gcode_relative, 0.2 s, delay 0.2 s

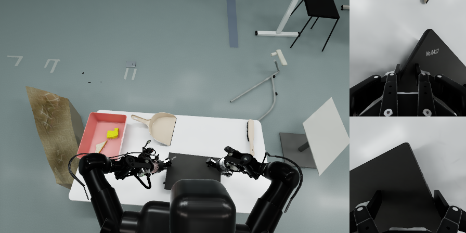R 341 -182 51, 9 17 -98, -45 -87 -19, 84. L 337 93 59, 28 -43 -86, 46 -73 51, 29. Camera -16 47 1278, 49 2 -87, 7 -100 2

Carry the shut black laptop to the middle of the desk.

T1 G91 G1 X2.3 Y16.9 Z-3.5 A-0.2 B-0.1 C0.6 S79.9
T2 G91 G1 X0.4 Y15.9 Z-4.1 A0.2 B0.1 C0.3 S25.7
